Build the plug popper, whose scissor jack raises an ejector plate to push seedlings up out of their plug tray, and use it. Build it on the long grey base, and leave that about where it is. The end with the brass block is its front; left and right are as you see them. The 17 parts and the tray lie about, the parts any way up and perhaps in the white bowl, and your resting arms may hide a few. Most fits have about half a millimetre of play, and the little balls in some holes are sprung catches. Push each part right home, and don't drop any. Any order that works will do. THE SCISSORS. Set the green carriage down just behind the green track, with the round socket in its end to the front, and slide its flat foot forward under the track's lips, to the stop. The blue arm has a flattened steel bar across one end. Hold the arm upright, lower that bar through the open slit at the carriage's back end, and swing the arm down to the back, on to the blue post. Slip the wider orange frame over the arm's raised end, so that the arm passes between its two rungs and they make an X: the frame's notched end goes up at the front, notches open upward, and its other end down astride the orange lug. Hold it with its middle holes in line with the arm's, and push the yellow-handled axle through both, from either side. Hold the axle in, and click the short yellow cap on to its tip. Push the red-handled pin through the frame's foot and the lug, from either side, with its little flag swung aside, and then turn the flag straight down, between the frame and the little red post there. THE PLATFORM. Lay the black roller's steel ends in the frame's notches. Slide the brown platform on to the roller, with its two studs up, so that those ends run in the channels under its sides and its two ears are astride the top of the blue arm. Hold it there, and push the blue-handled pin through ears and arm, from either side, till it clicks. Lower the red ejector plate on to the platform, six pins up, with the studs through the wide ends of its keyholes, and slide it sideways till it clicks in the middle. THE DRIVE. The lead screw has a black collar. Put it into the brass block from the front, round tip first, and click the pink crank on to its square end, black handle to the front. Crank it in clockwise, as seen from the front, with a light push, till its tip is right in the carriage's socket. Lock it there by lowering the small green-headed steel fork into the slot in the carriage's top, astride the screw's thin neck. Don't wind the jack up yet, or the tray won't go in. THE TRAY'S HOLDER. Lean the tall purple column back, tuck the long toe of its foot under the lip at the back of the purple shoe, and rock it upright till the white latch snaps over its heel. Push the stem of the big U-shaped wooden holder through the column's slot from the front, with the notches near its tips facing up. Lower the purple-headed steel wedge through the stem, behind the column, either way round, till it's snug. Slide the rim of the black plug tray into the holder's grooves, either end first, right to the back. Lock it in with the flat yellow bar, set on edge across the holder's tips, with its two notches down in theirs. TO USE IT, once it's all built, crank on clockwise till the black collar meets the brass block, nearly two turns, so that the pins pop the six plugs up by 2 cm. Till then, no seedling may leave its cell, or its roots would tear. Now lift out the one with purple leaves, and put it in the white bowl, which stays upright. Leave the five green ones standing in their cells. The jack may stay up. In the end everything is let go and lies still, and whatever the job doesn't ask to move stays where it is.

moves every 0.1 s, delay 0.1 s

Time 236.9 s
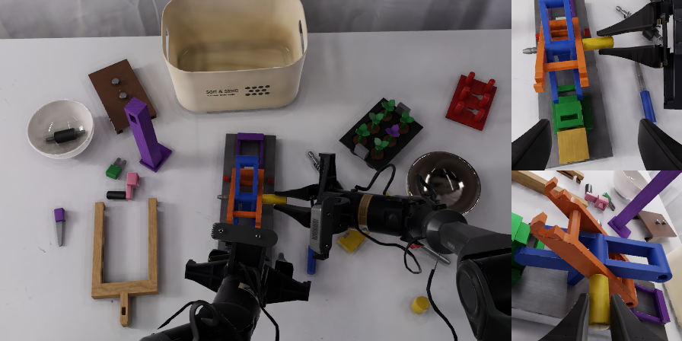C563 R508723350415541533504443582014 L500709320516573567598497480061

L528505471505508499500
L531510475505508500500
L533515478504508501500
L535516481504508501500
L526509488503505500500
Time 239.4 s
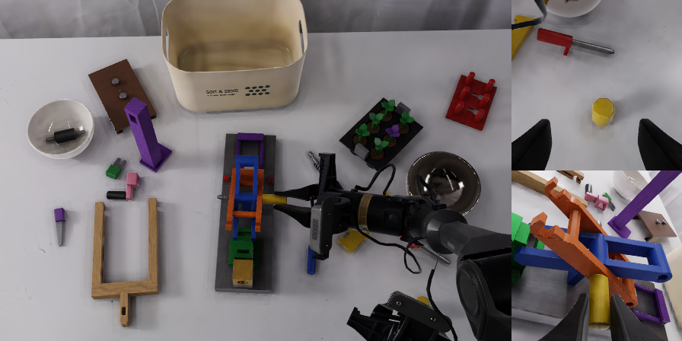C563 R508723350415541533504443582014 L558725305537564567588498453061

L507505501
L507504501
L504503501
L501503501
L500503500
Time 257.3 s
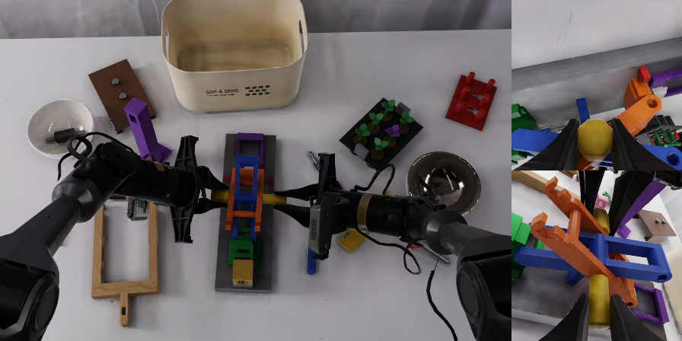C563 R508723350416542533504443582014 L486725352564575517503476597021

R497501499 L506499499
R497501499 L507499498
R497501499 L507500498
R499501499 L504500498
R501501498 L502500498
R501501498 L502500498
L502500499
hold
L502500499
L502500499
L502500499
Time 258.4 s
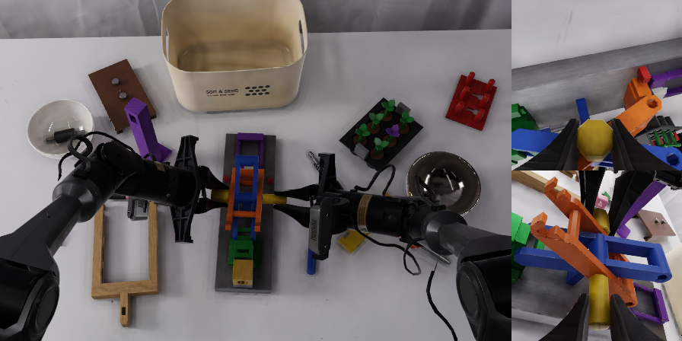C563 R508723350416542533504443582014 L486725352564575517503476597021

L502500499
L502500499
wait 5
R500500500500500500514 L501500499500501500514
R500500500500500500512 L501500499500500500512
R500500500500500500509 L501500499500500500510
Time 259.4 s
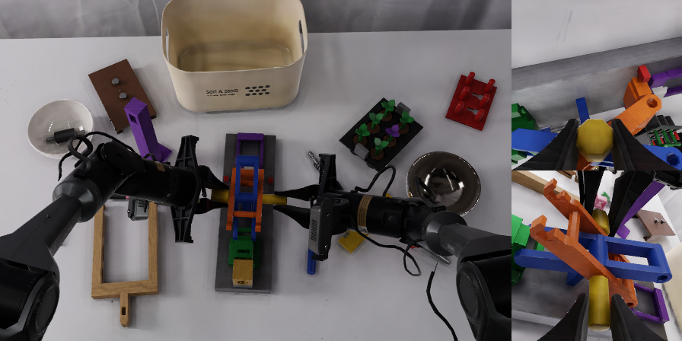C563 R507723350415541533505443582020 L486725351564575517503476597027

R506503503
R509505506501503497500 L496500502
R510506506501503497500 L495500502
R510506506501503497500 L495500502
R510506506501502496500 L496500502
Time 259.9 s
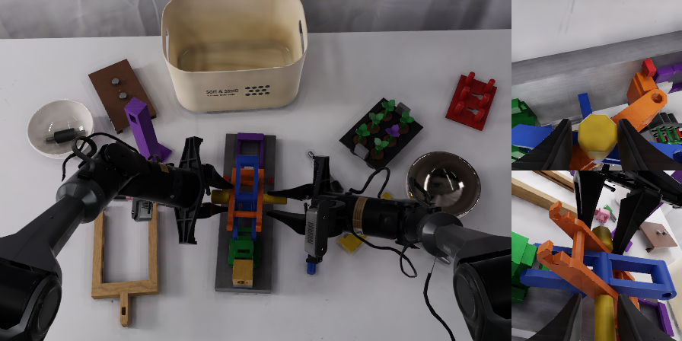C563 R505722348413539531504444583025 L487725351564575516504476597032

R510506506501502496500 L496500502
R510506506501503496500 L496500502
R510506506501503496500 L496500502
R510506506501502496500 L496500502
R510506506501502496500 L496500502
R510506507501503496500 L496500501
R510506507501503496500 L497500501
R510506507501502496500 L497500501
R510506506501502496500 L497500501
R510506507501503496500 L497500501
R510506507501503496500 L497500501
R510507507501502496500 L497500501
R510507507501502496500 L498500501
R510506507501503496500
R510506507501503496500
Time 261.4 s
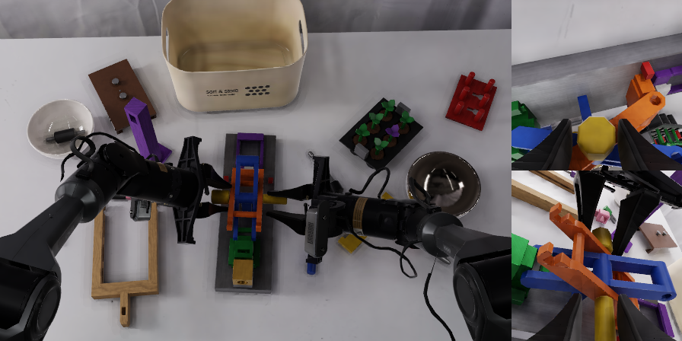C563 R505722348413538531505444583025 L487725351564575516503476597032

R510507507501503496500
R516489508502504495500 L489484497501501500500
R521470509503505495500 L479469494502502501500
R524471514505507494500 L478470492504504502500
R523484519505509492500 L484481490504505503500
R522496522505509491500 L491493488502506504500
R520501521505509491500 L494498488502506503500
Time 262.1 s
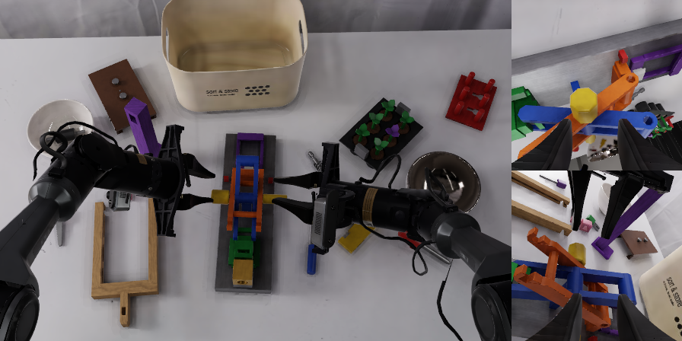C563 R507711349414537535507441580025 L480716351562576520506470595032

R519500520505508492500 L495498490502505503500
R519500519505508493500 L496498491502505502500
R519499520505508493500 L496498492502504502500
R519499520505509493500 L496498492502504502500
R519499520505508493500 L496499493501504502500
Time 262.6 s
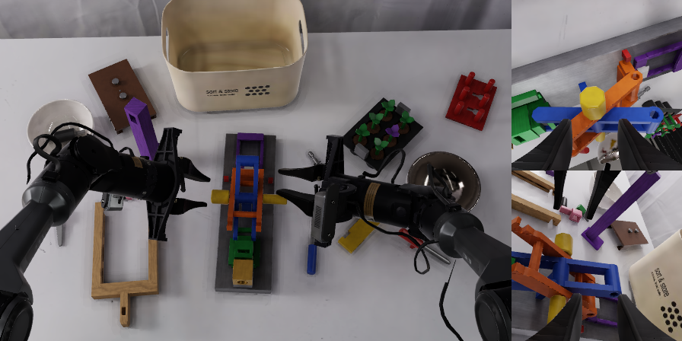C563 R509710352417539540508438578025 L478715349560577520512467594032

R517501518504507494500 L498499494500503501500
R516502515504506495500 L499500495
R515503514503506495500 L500500495
R515504513503506495500 L500500495
R515505512502505495500 L500500495
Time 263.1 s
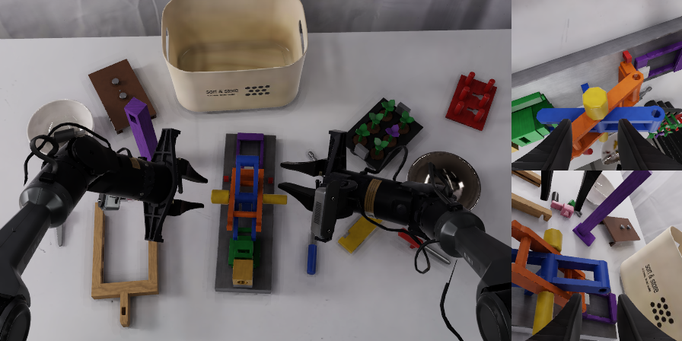C563 R509709354418538543510436576025 L477715349560578520514466593032

R515505511502505495500 L501500495
R515505511502505495500 L501500495
R515505511502505495500 L501500496
R515505511502505495500 L501500496
R515505511501505495500 L501500496
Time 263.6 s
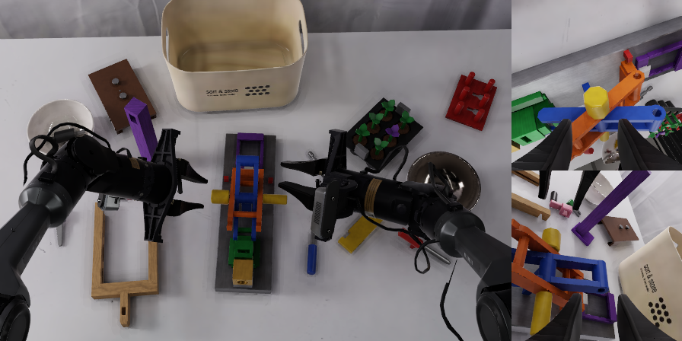C563 R509708354418538543510436576025 L477714348560578519514466593032

R515505511501505495500 L500500496
R513504509501504495500 L500500496
R510503508501503496500 L500501496
R509503507501503496500 L501501496
R509503507501503496500 L501501496
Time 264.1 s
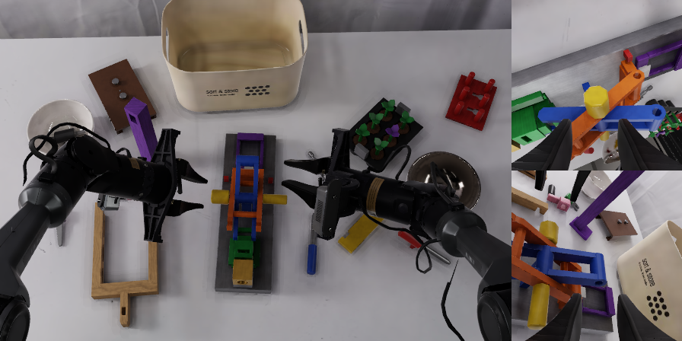C563 R511709355420539544510435576025 L477714348560578519514466593032

R509503507501503496500 L501500497
R509503507501503497500 L501501497
R509503507501503497500 L501501497
R509503507501503497500 L501501496
R509503507501503497500 L501501497
R509503507501503497500 L501500497
R509503507501503497500 L501500497
R509503507501503497500 L501501497
R508502506501502497500 L501501497
R505501504 L501500497
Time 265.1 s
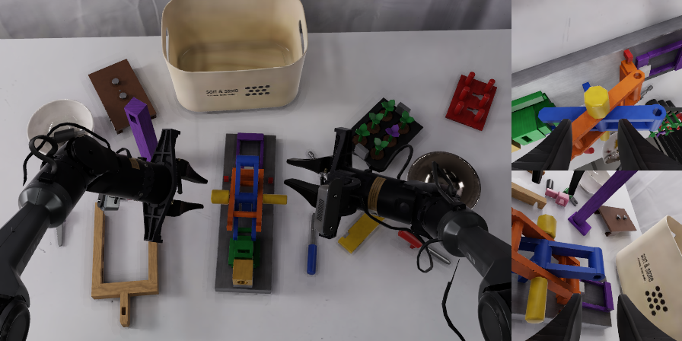C563 R512709356421540546511435575025 L477714348560578519514466593032

R502500502 L501500496
L501501497
R509497512504506496500 L493497492504506504500
R518492525507512493500 L485492488509510507500
R517491524506511493500 L486493489509510507500
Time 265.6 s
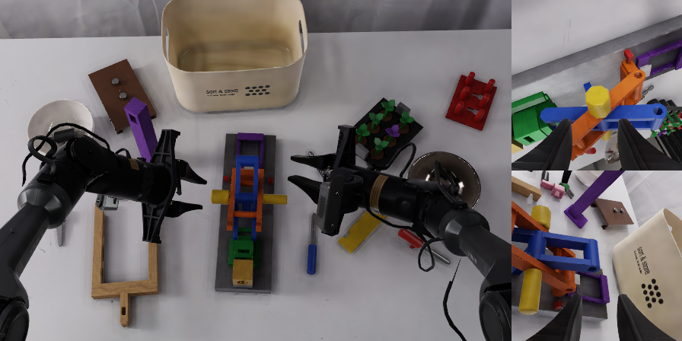C563 R514710359424542550512433574025 L476714347559578520517464592032

R521489526506514493500 L483492488510511508500
R525489527506516492500 L482493486510512509500
R521492522505513494500 L485494488508510508500
R525492522504514493500 L483494488509510509500
R529491523503516492500 L481493486510512510500
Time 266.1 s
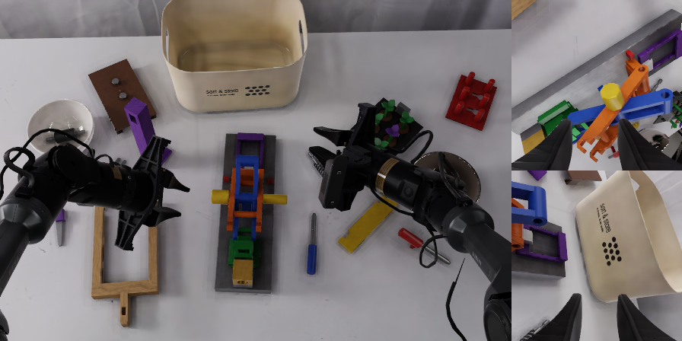C563 R523706369439544566517426565025 L470710343553582523534455582032

R524492518502514493500 L484495488508510508500
R528493517502515493500 L482494488509511509500
R532494517501517492500 L480494486510512511500
R524495512500513494500 L484496488508510509500
R528496510498514493500 L483496487508511510500
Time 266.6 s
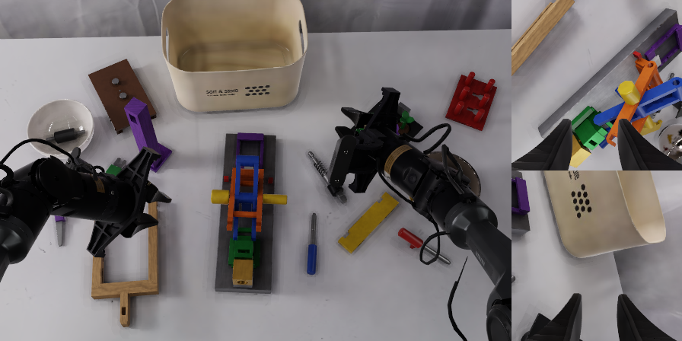C563 R534705377460547578522422558025 L463706338546585526552451570032

R532498508497516492500 L480495485509512511500
R539500506494520491500 L476494482511515514500
R541503502492521491500 L474493482512516515500
R538506496489520492500 L474494482512516516500
R536508491487519492500 L473495482511516516500
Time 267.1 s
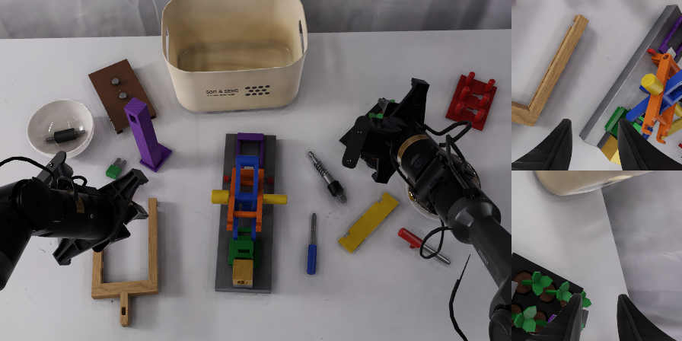C563 R550705381487556582527423558025 L454703331536588531571453552032

R532512484484517493500 L473495482511515516500
R528514480482515494500 L473495483511515516500
R522516474480513496500 L474496483510515517500
R517517471479512497500 L474496483510516517500
R511518467478510498500 L474496483510516518500
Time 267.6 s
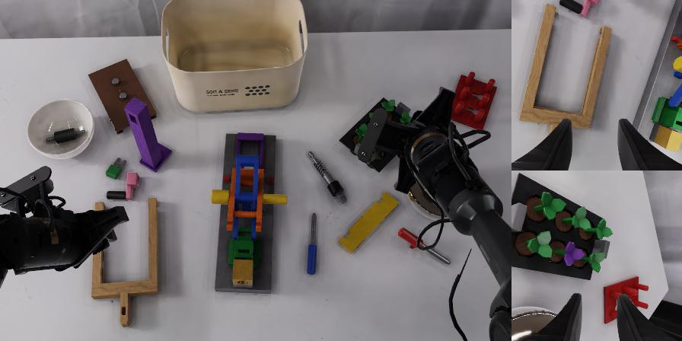C563 R563711374511574567534434567025 L444701323523590537589465529032

R507518465478509499500 L474496483510515518500
R502519463477506500500 L474497484509515518500
R498519462476505501500 L474497484509515518500
R493518461475503503500 L474497485508515519500
R490518460474502504500 L475497485508515519500
